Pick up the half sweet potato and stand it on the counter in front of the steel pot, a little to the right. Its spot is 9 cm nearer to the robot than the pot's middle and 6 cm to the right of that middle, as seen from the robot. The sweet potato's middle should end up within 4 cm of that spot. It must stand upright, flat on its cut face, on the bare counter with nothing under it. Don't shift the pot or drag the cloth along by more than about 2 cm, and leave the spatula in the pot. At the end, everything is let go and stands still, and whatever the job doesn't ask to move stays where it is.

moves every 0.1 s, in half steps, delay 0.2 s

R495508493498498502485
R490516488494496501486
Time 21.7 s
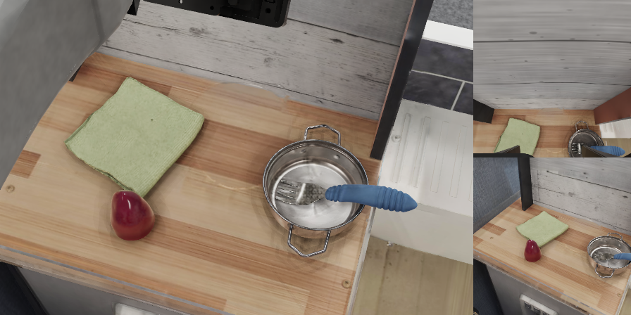C558 R494596345523570567595497470075

R473544465483488502500
R458574441472482504500
R442610419459476507500
R431634405451470509500
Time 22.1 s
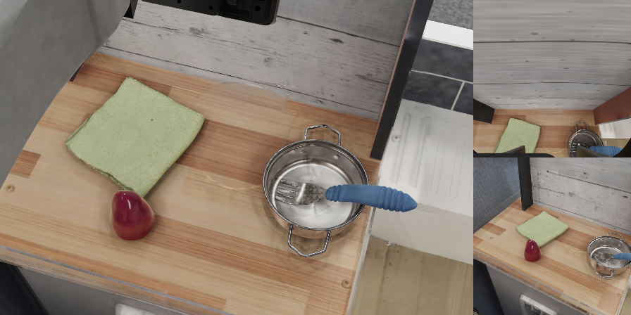C558 R493596343522570568596496472060

R428644400446468510500
R429644398446468512500
R435636407448470511500
R441628417450470511500
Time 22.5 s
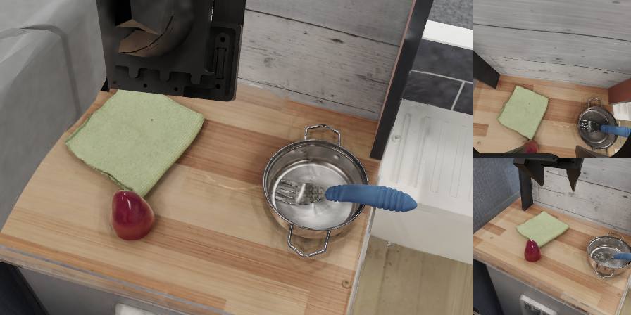C558 R484614332512582555599495486060

R453612436457474509500
R466602451463478508500
R477578466472484508500
R484556478480488506500
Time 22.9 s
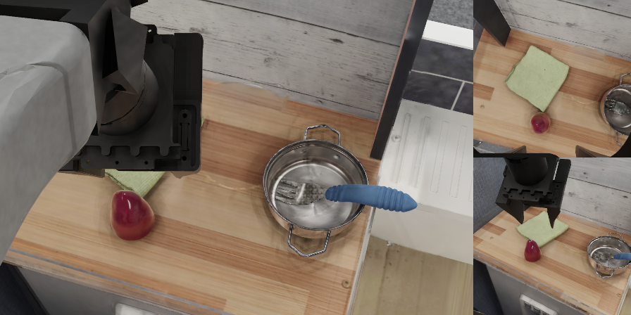C558 R477628324504591540600497498060

R489536487487492503500
R489530487489494504500
R489530483489494504500
R491528484489494504500
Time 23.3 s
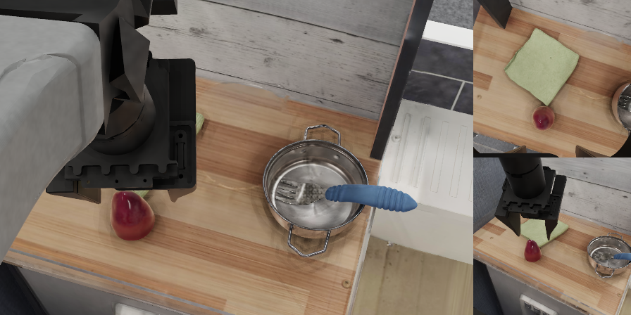C558 R476632324502593537600497501060

R491528484489494504500
R490528481489496504500
R492526482491496504500
R493518486493498503500
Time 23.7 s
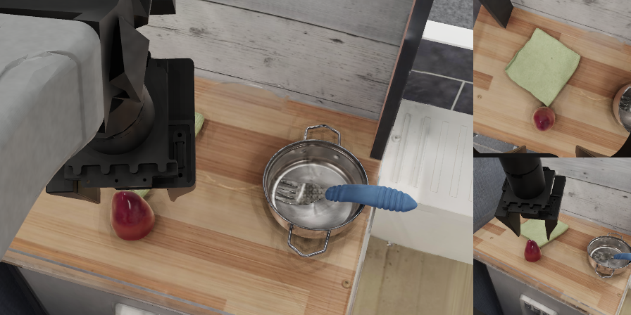C558 R476633324501593535600498502060

R497508493
hold
hold
hold
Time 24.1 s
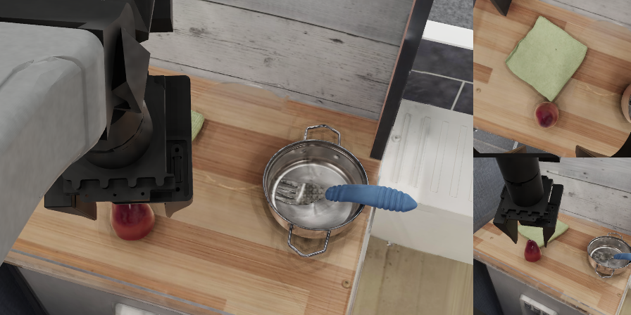C558 R475635322500595533600499503060

R499506504
R496512509
R493530521
R491544533
R494552536
R497552538
R500538535506506499500
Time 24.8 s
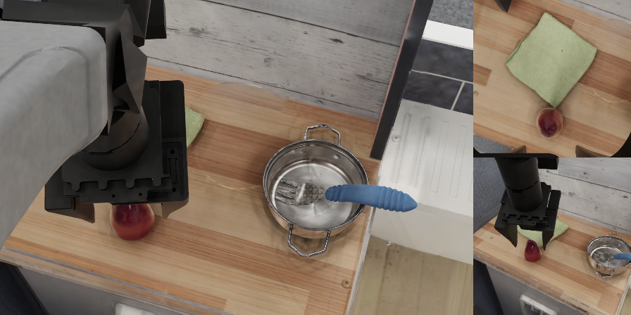C558 R473642324498595530600500506060

R501530533506506499500
R503514525508506500500
R502508519506506499500
R502502511504506499500
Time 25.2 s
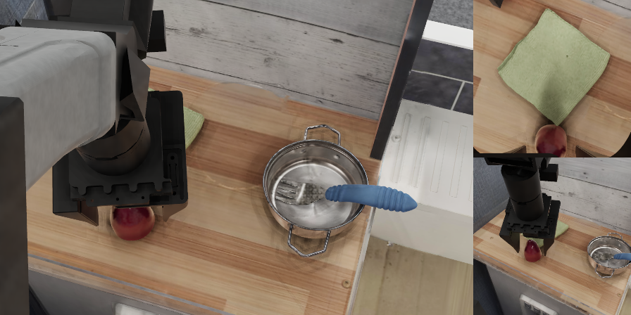C558 R473648328498595531600500507060

R502500509502506498500
R501500504500506500500
R502500502500506500500
R502500502500506500500
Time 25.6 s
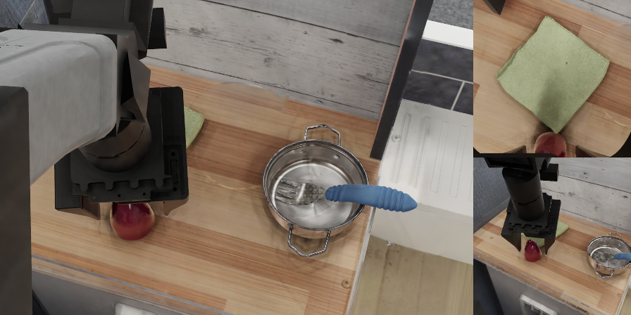C558 R473649329498595532600499506060

hold
hold
hold
hold
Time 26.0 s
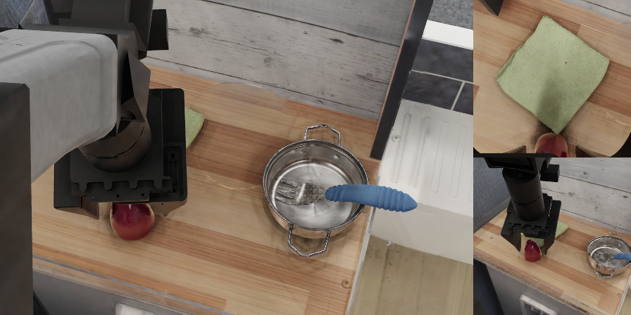C558 R473649329498595532600500504060

R502498502500500498495
R502498502500500498495
R502498502500500498493
R502498502500500498493
